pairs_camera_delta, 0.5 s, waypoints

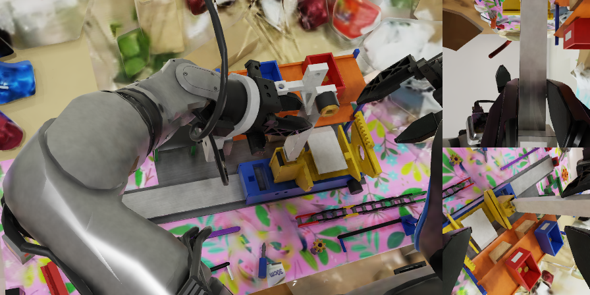R 193 -34 601, -72 47 52, -70 -51 -51, 80. L 94 -37 600, 79 9 60, -22 -88 42, 22. Camera 715, 10 -45 -89

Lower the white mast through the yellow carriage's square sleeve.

R: rotation rx=+0.0 ry=+0.1 rz=+0.0 grip=+1 | L: position x=-2 y=+6 z=+10 rotation rx=-0.2 ry=-0.1 rz=-0.2 grip=-13
